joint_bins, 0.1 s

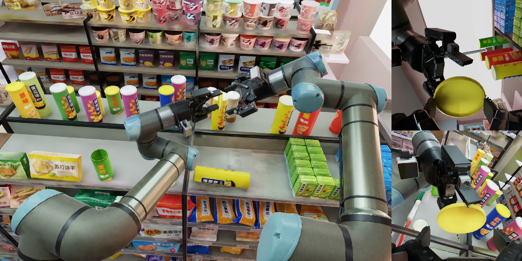R joints 76 -62 44 -75 -37 67, 743 -125 372, 22 77 -60, 93 2 36, 87. L joints 65 -49 65 -203 -131 -84, 748 -94 376, 41 -91 8, 20 0 -98, 69. Camera 2 6 939, 72 -3 -69, -1 -100 3

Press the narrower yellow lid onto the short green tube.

128 128 129 127 128 129 255 128 128 128 128 128 128 146
